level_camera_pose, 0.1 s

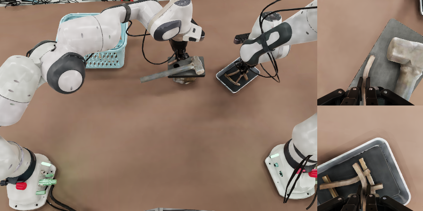R 412 1035 706, 0 100 -1, 97 0 23, 9. L 86 963 734, 4 100 5, 52 2 -85, 9. Camera 1071, -1 89 45, 100 1 0
R603759426500600499597500523009 L522741433504600505552502415009

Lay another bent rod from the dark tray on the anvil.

R603745427500600500597500523000 L522727432504600503551501414000
